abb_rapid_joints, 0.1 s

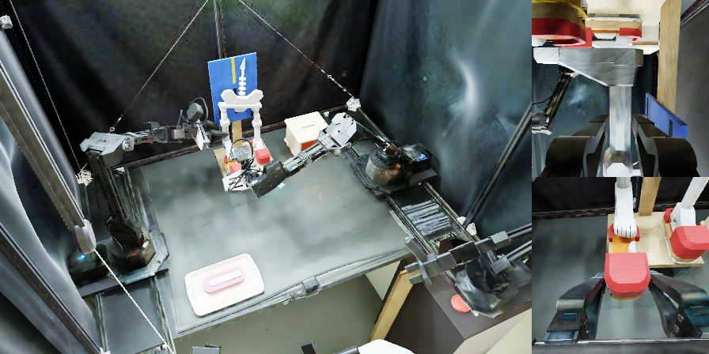R joints 8 45 -32 122 -91 -72, 106 70 139, 85 -2 -52, -3 -100 -2, 50. L joints 52 2 34 77 -54 -54, 241 67 220, -3 -98 -22, 100 -3 -1, 18. Camera -826 349 1153, 63 -26 -73, -38 -92 0
T_ROB_R: MoveAbsJ [8.2,44.6,-32.0,122.3,-91.4,-72.4], vmax, fine, tool0;
T_ROB_R: g_MoveTo 50.0;
T_ROB_L: MoveAbsJ [52.5,1.7,33.6,77.5,-54.2,-53.9], vmax, fine, tool0;
T_ROB_L: g_MoveTo 18.4;

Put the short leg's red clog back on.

T_ROB_R: MoveAbsJ [7.0,45.8,-32.0,121.9,-90.6,-72.8], vmax, fine, tool0;
T_ROB_R: g_MoveTo 30.4;
T_ROB_L: g_MoveTo 0.0;
